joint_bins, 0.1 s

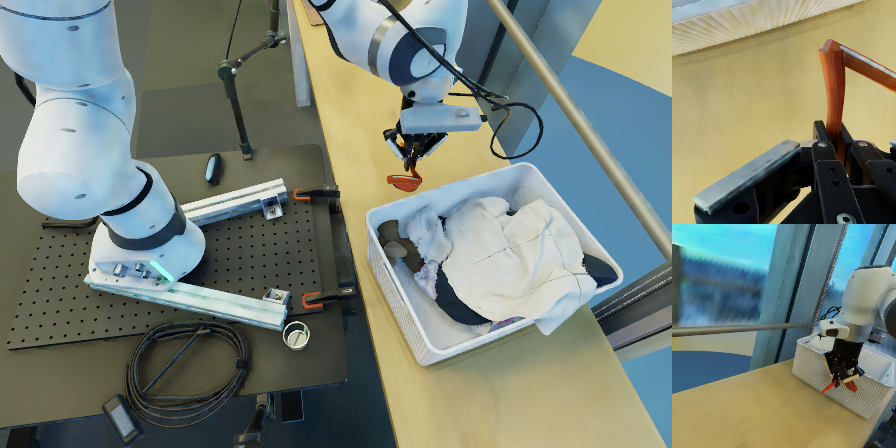R joints 3 18 15 -127 -22 139 -57, 507 131 138, -3 -19 -98, -100 -2 3, 10. Camera 304 -404 788, 4 52 -85, 100 -8 0

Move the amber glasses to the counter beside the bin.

131 136 125 133 119 132 127 0
